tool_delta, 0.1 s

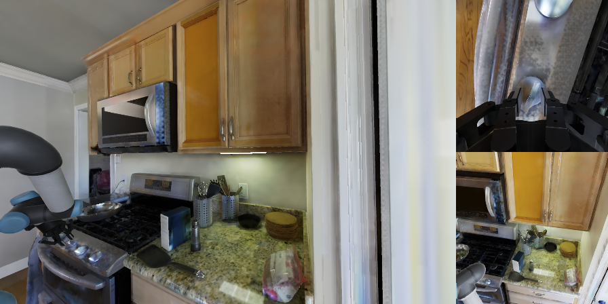R -847 440 785, 19 89 41, 16 -44 88, 26. Camera 476, 0 0 100, 100 2 0

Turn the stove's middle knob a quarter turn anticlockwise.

R498500499500500500499
